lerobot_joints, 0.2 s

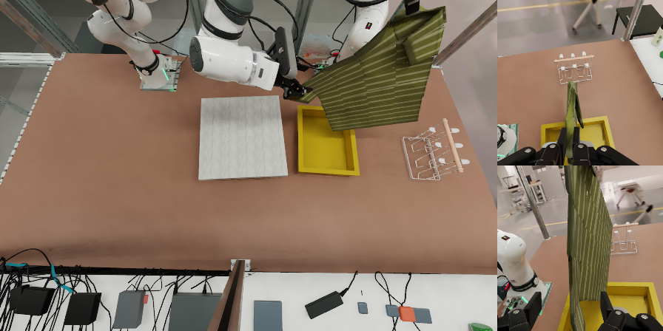R joints 37 25 21 -85 61 137 -75, 387 205 449, -22 87 -44, 97 13 -22, 70. L joints 63 -29 -73 -68 10 60 -84, 391 357 664, 12 60 -79, 98 -19 0, 11. Camera 839 25 936, -32 0 -95, -1 100 0
{"right_j1.pos": 36.8, "right_j2.pos": 24.7, "right_j3.pos": 20.8, "right_j4.pos": -84.9, "right_j5.pos": 60.9, "right_j6.pos": 136.8, "right_j7.pos": -74.7, "right_grip.pos": 80, "left_j1.pos": 62.9, "left_j2.pos": -29.0, "left_j3.pos": -73.5, "left_j4.pos": -67.8, "left_j5.pos": 9.9, "left_j6.pos": 60.2, "left_j7.pos": -84.1, "left_grip.pos": 13}

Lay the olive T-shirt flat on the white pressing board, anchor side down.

{"right_j1.pos": 37.3, "right_j2.pos": 27.0, "right_j3.pos": 21.1, "right_j4.pos": -81.9, "right_j5.pos": 60.6, "right_j6.pos": 136.5, "right_j7.pos": -75.5, "right_grip.pos": 75, "left_j1.pos": 62.9, "left_j2.pos": -29.0, "left_j3.pos": -73.5, "left_j4.pos": -67.8, "left_j5.pos": 9.9, "left_j6.pos": 60.2, "left_j7.pos": -84.1, "left_grip.pos": 0}
